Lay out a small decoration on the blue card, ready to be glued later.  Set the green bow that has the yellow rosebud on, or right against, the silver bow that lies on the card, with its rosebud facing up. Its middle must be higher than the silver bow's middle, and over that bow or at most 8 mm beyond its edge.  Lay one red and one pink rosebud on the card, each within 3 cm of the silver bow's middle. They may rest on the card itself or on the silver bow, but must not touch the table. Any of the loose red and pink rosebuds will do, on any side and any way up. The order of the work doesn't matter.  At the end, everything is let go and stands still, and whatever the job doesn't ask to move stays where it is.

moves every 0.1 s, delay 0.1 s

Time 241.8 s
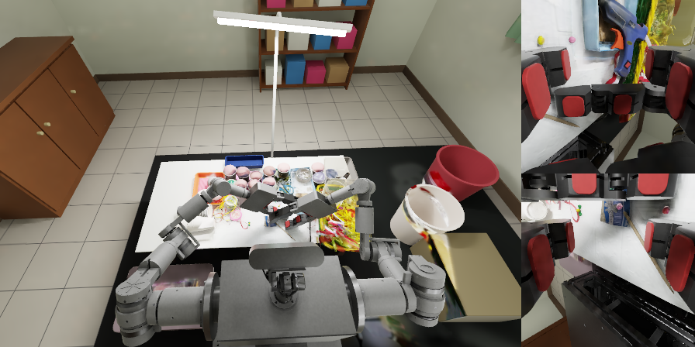C552 R522779389428570498569572504106e610743338 L541777406582557504557418502106e407720349

R501501501 L500501499
R501501501 L500502498
hold
R501501501
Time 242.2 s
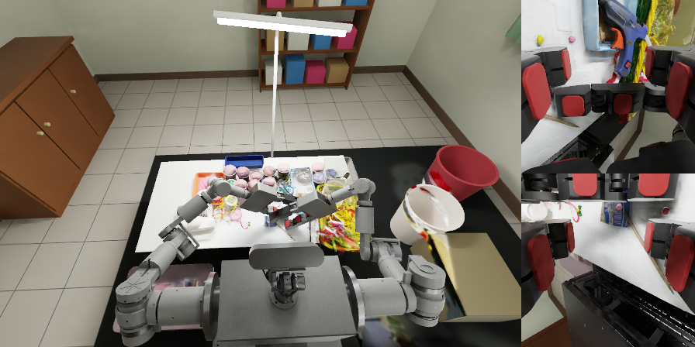C552 R523779389428569497569572504106e610743338 L541777406582557504557418502106e407721348

R501502501 L500501498
hold
hold
hold
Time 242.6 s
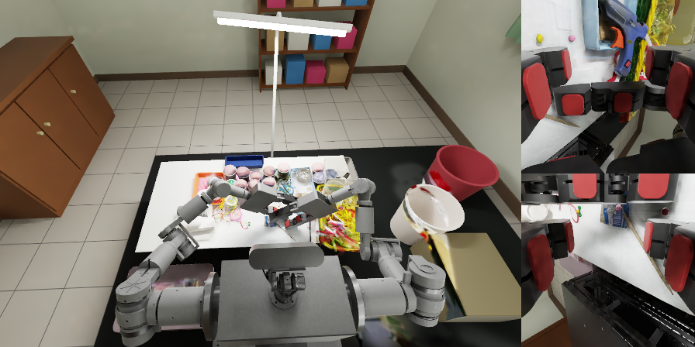C552 R523779390428569498569572504106e611743338 L541777405582557504557418501106e407721348

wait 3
R501500501 L501499500
R502499502
R502499502 L501499499
R502499502 L501499498
L501499498
